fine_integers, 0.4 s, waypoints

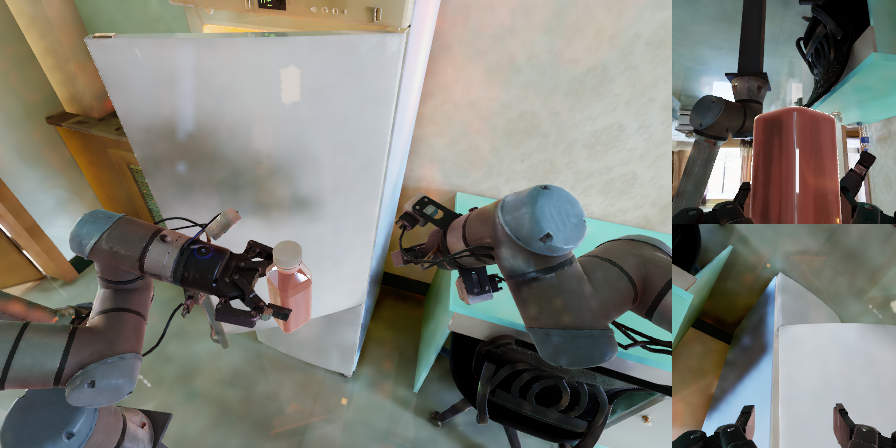R 321 -107 319, 53 25 -81, -39 92 3, 66. L 174 103 360, -4 -96 -26, 100 -4 0, 68. Camera -112 18 773, 74 6 -67, 11 -99 3
32145,-10746,31894,-4947,24720,2014,6601,17424,10293,36005,14365,13768,-10970,6796

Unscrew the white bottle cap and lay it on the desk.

36255,-28223,32709,-2657,27483,1075,6554,23391,-4901,29088,12292,15065,-9474,2904
